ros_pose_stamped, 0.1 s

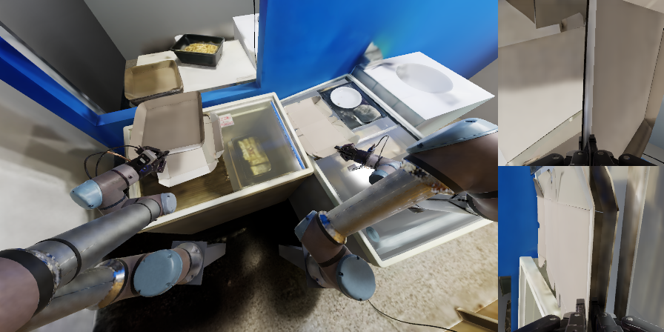R 613 -523 10, 70 60 -39, -30 -25 -92, 9. L 447 416 200, 82 -25 -51, 56 19 81, 3. Camera 99 15 749, 46 2 -89, 2 -100 -1
right_pose: {position: {x: 0.6134, y: -0.5227, z: 0.0100}, orientation: {x: -0.758, y: 0.350, z: -0.228, w: 0.501}}
right_gripper: {position: 0.0086}
left_pose: {position: {x: 0.4472, y: 0.4164, z: 0.1999}, orientation: {x: 0.595, y: 0.632, z: 0.221, w: 0.444}}
left_gripper: {position: 0.0031}

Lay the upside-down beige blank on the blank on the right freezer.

right_pose: {position: {x: 0.6095, y: -0.5277, z: 0.0129}, orientation: {x: -0.758, y: 0.350, z: -0.229, w: 0.500}}
right_gripper: {position: 0.0163}
left_pose: {position: {x: 0.4471, y: 0.4163, z: 0.1998}, orientation: {x: 0.595, y: 0.632, z: 0.220, w: 0.444}}
left_gripper: {position: 0.0000}
